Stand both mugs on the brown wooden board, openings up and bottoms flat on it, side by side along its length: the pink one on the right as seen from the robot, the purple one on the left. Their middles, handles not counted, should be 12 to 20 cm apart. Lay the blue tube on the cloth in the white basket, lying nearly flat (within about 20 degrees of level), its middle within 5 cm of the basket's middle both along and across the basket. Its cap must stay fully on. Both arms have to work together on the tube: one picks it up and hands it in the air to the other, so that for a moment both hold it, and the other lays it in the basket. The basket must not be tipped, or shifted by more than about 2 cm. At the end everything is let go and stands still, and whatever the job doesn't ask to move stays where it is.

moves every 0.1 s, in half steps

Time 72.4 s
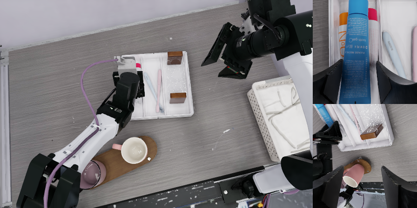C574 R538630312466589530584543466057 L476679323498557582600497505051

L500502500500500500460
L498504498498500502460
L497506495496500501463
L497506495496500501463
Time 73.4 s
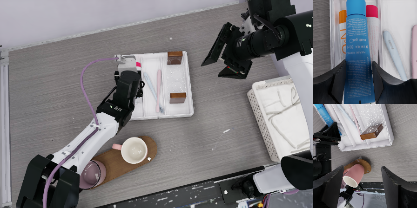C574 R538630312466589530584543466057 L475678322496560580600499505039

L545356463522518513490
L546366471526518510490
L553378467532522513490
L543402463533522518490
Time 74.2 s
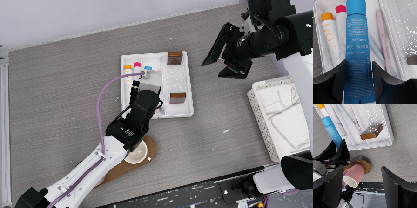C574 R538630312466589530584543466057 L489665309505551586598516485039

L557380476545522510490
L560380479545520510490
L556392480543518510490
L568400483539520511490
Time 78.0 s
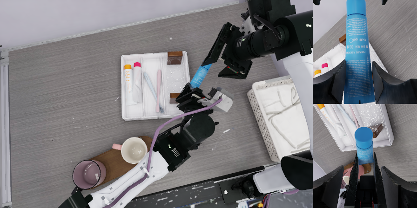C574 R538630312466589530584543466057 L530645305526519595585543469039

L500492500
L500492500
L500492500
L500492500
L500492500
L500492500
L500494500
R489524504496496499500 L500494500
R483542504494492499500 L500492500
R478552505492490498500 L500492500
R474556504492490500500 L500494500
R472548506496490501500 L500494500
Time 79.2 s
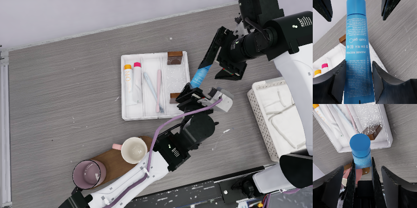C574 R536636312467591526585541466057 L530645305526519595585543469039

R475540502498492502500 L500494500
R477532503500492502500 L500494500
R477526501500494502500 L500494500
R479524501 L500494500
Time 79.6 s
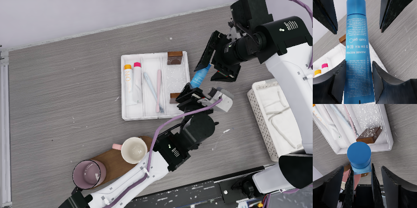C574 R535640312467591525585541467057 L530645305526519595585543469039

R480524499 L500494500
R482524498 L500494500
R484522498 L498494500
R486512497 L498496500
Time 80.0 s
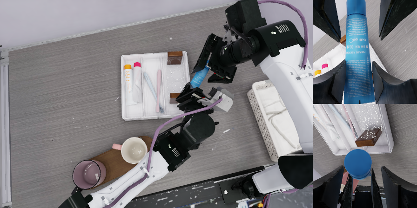C574 R533643313466591525586540469057 L530644305526519595585543469039

R488506497
R490502498
R491502496
R491502494
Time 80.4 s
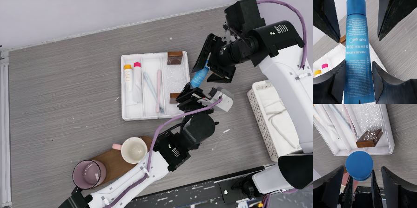C574 R532644313466591525586541469057 L530644305526519595585543469039

R491502494
R493502494
R493502494
R493502494
R493502494
R493502494
R493502494
R493502494
R497502497
hold
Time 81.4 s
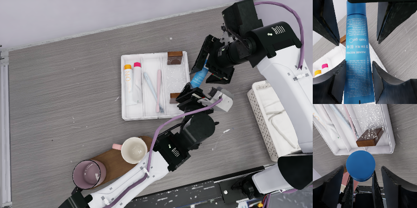C574 R532644312466591524586541469057 L530644305526519595585543469039

hold
hold
hold
R500498500500500502460
R500498500500500502460
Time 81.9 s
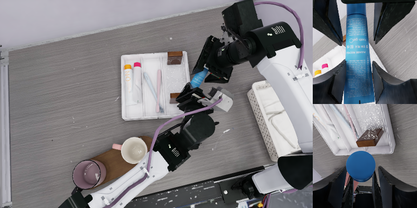C574 R532644312466591524586541469040 L530644305526519595585543469039

R500498500500500502460
R500498500500500502469
R500498500500500502469
R500498500500500500469
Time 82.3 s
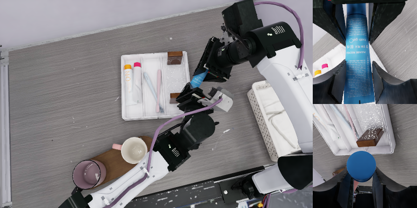C574 R532644312466591524586541469033 L530644305526519595585543469039

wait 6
L500498498500500500525
L500500498500500500525
L500498498500500500524
L500506500
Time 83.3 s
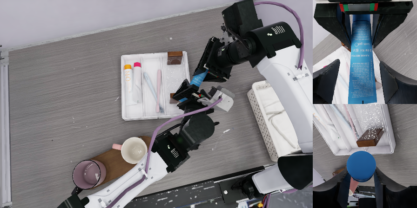C574 R532644312466591524586541469033 L530640305526516595586541470063

L500522500497500505500
L502534500494500509500
L502536500494500509500
L498526475494500509500
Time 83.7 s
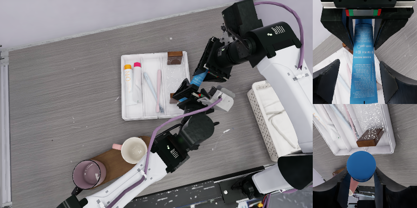C574 R532644312466591524586541469033 L530639305526515595586541470063

L495518452494500509500
L479510430488500508500
L468502417485498505500
L455506418480496506500
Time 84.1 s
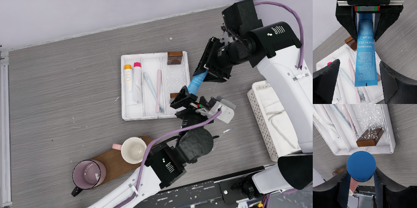C574 R532644312466591524586541469033 L527633295527514595587539470063

R515494507 L433526442470490503500
R529490515 L418550463460488505500
R538488521 L411572477452486505500
R562496514498494498490 L403584484447486506500
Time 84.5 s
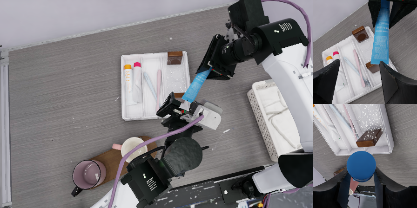C574 R535642314466590525585541468033 L516626289523520595591531471063

R580510502494488492490 L397588485443488507500
R587518489492482490490 L404586480443490505500
R589522477491478488490 L407584477441492505500
R587524471491476488490 L412578474442492503500
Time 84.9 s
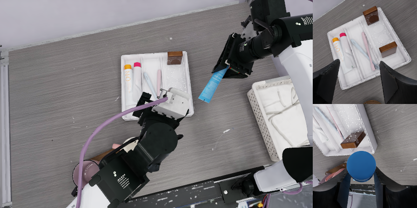C574 R548643314469593522588536470033 L501628289517536592593524473063

R586528464489474487490 L414572474442492501500
R587532460487474487490 L414558474443492497500
R590536455485472486490 L416546474446492494500
R589540451483472484490 L416540473446492494500
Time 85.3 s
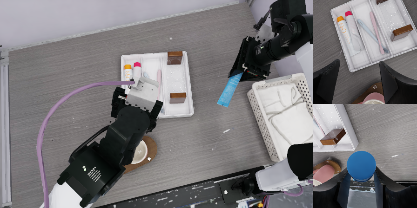C574 R561645311472595517592531476033 L486630288514552584595516475063

R592542449483472484490 L416540471446492494500
R596542448484472482490 L419542469444492493500
R598542449484474482490 L419544467445492491500
R600540449484474480490 L430544465448494492500
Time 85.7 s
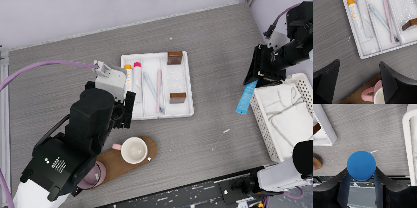C574 R574650307477597511595525483033 L471629288511564576598508480063

R598538449482474479490 L444544467452496493500
R596538448482472479490 L457540465456498494500
R598538447482472481490 L478538472462500495500
R599542445480472481490 L491538477470502497500
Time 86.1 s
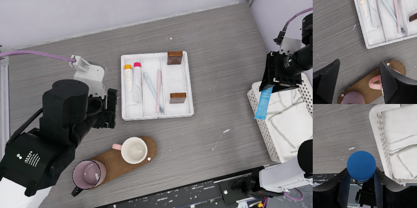C574 R588653303484598507598516491033 L464629286511571569598502482063

R598540447480474481490 L502542482473504500500
R596546448477474482490 L506544485475504500500
R594550450477474482490 L505542489477502501500
R589552453479474485490 L502540490479500501500
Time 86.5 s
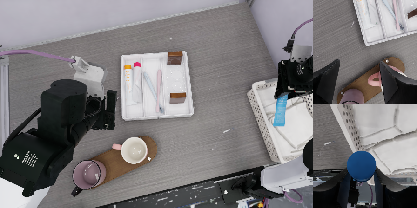C574 R602657298491600500600509498033 L464629285512573568598501481063

R579558459481476485490 L502540492479500501500
R569556467485478486490 L502540492479500501500
R558556472487480487490 L502540492479500501500
R549550476486484489490 L502540492479500501500
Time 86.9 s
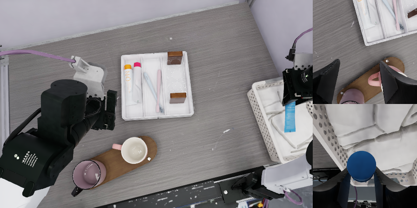C574 R610663294496600496600505505033 L464629284512573567598501481063

R542542479488486491490 L502540492479500501500
R536536479488488491490 L501536494481500502500
R530534478487490493490 L500532498485500503500
R526532477487492493490 L501520496491500502500
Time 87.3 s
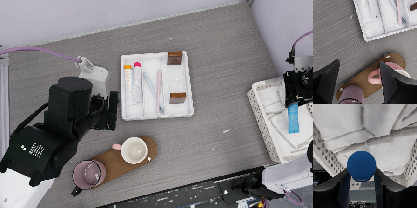C574 R614666294498600495600502508033 L464633284512577562598501480063

R524532477487492495490 L500506498
R524532475487492495490
R524532475487492495490
R520528474489494495490
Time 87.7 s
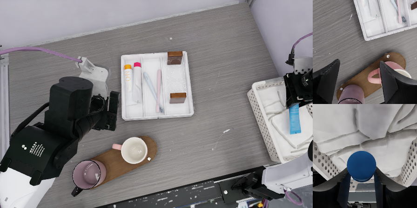C574 R617669294500600495599501510033 L464634284512578562598501480063

R516524477489494495490
R512520476488496497490
R509516478488496497490
R509516478488496497490
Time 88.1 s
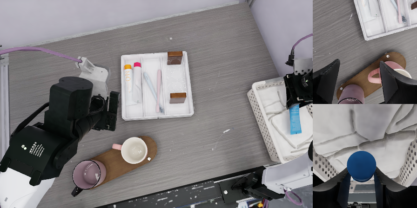C574 R617670294501600495599500511033 L464634284512578561598501480063

R509516478488496497490
R509516478488496497490
R507516477488496497490
R507516477488496497490
R507514479488498497490
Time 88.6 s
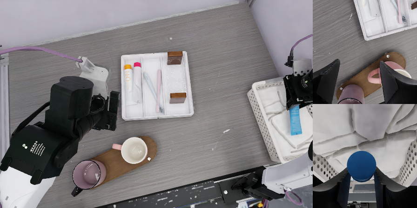C574 R618670293501600494599500512033 L464634284512578561598501480063

R506510483490498498490
R506510483492498498490
R506508483492498500490
R506508485492498500490
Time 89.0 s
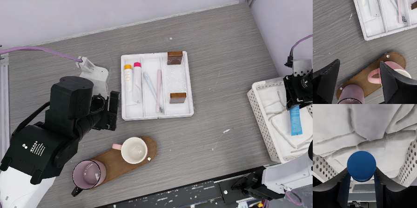C574 R618670293501600493599499512033 L464634284512578561598501480063

R504508484492498500490
R504508484492498500490
R502508484492498498490
R502508484492498498490
R502508484492498498490
R502506484492498498490
R503506486492498498490
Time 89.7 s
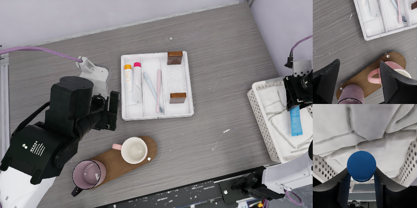C574 R618671293502600492599499512033 L464634284512578561598501480063

R503506488494498499490
R502504490
R500504490
R500504490
R500504490
R503510488
R503516488494500501490
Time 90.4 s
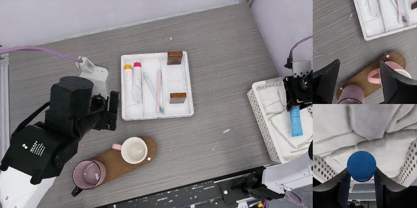C574 R618671292502600491599499512033 L464634284512578561598501480063

R502518490
R506520493
R506522493
R506522493498502500490
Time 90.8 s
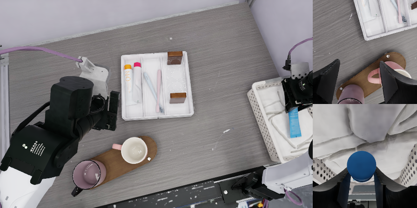C574 R618674291501600491599500512033 L464634284512578561598501480063

R506522493
R505522495
R505520497
R505520497
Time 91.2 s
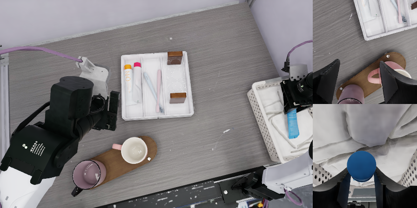C574 R618676291501600491599500511033 L464634284512578561598501480063

R505522497
R505524497
R500500500
R500500500500500500490
